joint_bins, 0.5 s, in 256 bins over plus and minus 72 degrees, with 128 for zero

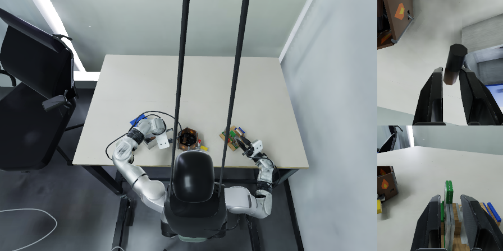R joints -5 -37 -12 13 40 -5 53, 315 -225 93, 81 59 -2, 59 -81 -1, 18. L joints -91 63 -78 14 21 -40 -61, 347 145 99, 36 -6 -93, -23 96 -15, 15. Camera -163 33 1019, 51 -1 -86, 1 -100 2

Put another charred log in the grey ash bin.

128 128 128 128 128 128 128 56 131 132 127 148 139 112 143 29
